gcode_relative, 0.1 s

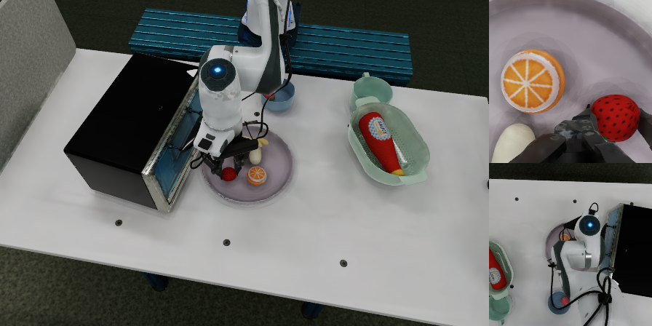R 571 -37 26, -1 0 -100, 47 -88 -1, 36. Camera 1101 99 918, -54 -9 -84, -16 99 -1

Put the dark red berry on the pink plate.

G91 G1 X-0.7 Y0.2 Z-0.3 A0.0 B0.2 C0.1 S56.2
